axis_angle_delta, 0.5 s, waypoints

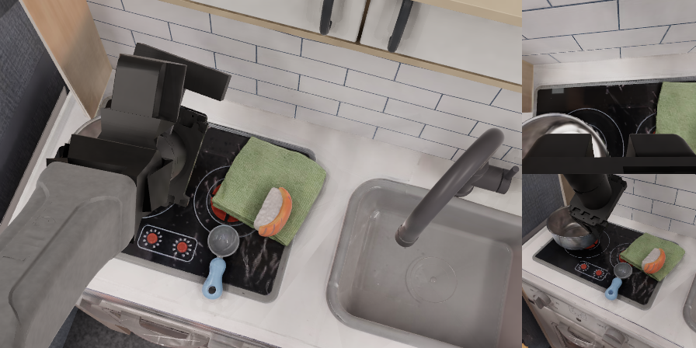R 395 45 111, 50 8 -86, -4 -99 -11, 5. Camera 177 -136 812, 34 10 -93, 28 -96 0

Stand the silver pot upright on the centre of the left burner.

position: 0.8 -1.1 -0.5; rotation: 0.81 0.37 -0.45 0.6; gripper: 0.0
